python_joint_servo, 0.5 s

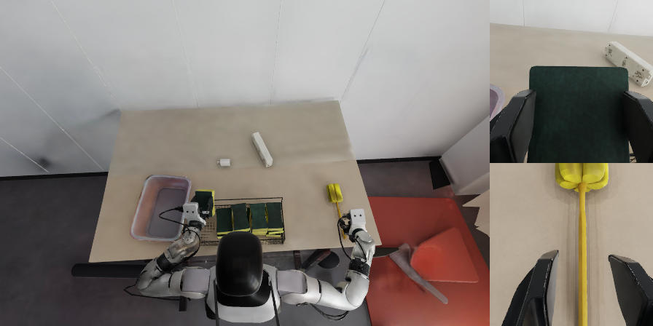R joints 10 -69 -24 14 46 34 36, 266 -397 70, 70 9 -71, 13 -99 0, 36. L joints -3 64 -1 -54 -80 19 48, 301 165 188, 98 -11 -16, -9 -99 13, 55. Camera -82 -21 1110, 50 3 -86, 3 -100 -2
right.servo_j([0.175, -1.198, -0.414, 0.251, 0.796, 0.598, 0.632])
right.gripper.move(0.036)
left.servo_j([-0.056, 1.117, -0.015, -0.945, -1.396, 0.337, 0.843])
left.gripper.move(0.055)

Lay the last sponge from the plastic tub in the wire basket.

left.servo_j([-0.287, 1.005, -0.281, -0.979, -1.436, 0.385, 1.139])
left.gripper.move(0.040)
